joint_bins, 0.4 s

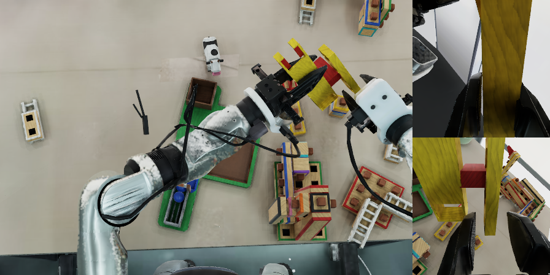R joints 108 -119 -126 8 63 20 33, 373 -245 252, 81 37 -45, 55 -73 41, 33. L joints -120 22 -111 18 41 33 5, 380 -162 322, 55 -82 17, 83 50 -25, 21. Camera 78 5 928, 31 -1 -95, -2 -100 0

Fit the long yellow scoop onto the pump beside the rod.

124 115 128 138 121 130 128 102 128 128 128 128 128 128 128 0
